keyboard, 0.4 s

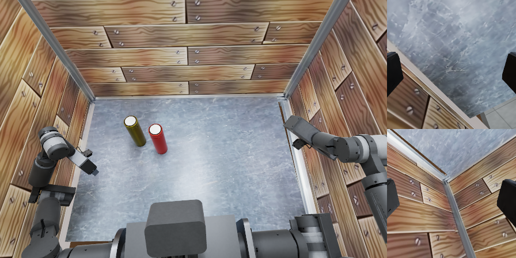R 367 696 376, 10 80 59, -80 -29 52, 86. L -478 936 331, 1 100 -2, 81 -2 -58, 86. Camera 1117, -1 87 49, 100 1 0

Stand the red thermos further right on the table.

R> a70 f56 w71 i1 q2 j4
